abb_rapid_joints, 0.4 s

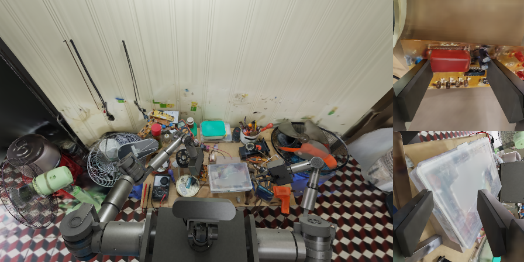R joints 121 -59 -79 -80 85 122 -145, 366 -343 203, -9 81 -58, 34 58 74, 34. L joints 22 99 146 37 -71 -92 62, 448 -22 53, -23 -32 -92, 96 -22 -16, 44. Camera -84 26 1330, 55 0 -83, 4 -100 3
T_ROB_R: MoveAbsJ [120.6,-59.2,-79.5,-79.9,85.1,122.3,-145.4], vmax, fine, tool0;
T_ROB_R: g_MoveTo 33.9;
T_ROB_L: MoveAbsJ [21.9,99.3,145.8,36.9,-70.8,-91.6,62.0], vmax, fine, tool0;
T_ROB_L: g_MoveTo 43.8;

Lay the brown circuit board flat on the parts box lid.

T_ROB_R: g_MoveTo 35.0;
T_ROB_L: MoveAbsJ [21.3,98.4,146.0,41.7,-69.3,-91.7,59.2], vmax, fine, tool0;
T_ROB_L: g_MoveTo 37.7;
